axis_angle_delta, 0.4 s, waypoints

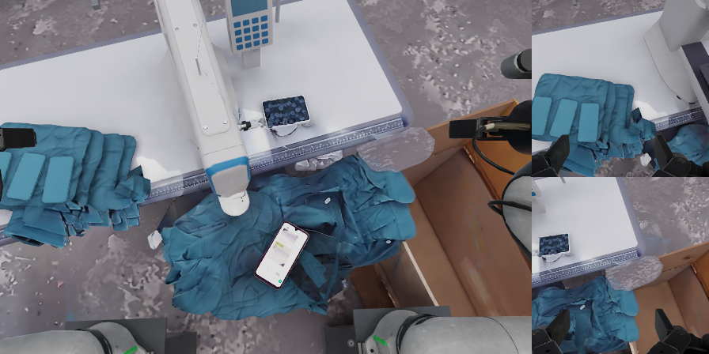R 347 -384 385, 46 3 -89, 0 -100 -3, 89. L 349 386 394, 46 -3 -89, 0 -100 3, 89. Camera 66 -11 926, 36 -3 -93, -4 -100 1

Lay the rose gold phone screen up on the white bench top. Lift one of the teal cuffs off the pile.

right position: 1.1 1.8 -2.8; rotation: 0.32 0.85 -0.43 3.4
left position: 0.8 0.7 -2.8; rotation: -0.13 0.99 -0.02 2.0; gripper: 7.7
